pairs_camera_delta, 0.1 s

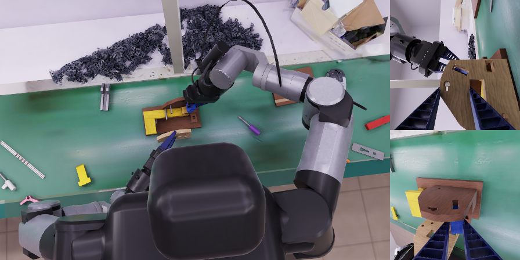R -11 -85 1088, -41 25 88, 90 -5 44, 23. L -68 18 1053, 58 -80 16, 0 20 98, 49. Camera 1159, 0 -20 -98

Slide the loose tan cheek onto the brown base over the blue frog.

R: position x=-1 y=-3 z=+0 rotation rx=+0.3 ry=-0.2 rz=+0.0 grip=-23 | L: position x=+0 y=+0 z=+0 rotation rx=+0.0 ry=+0.0 rz=-0.1 grip=-42
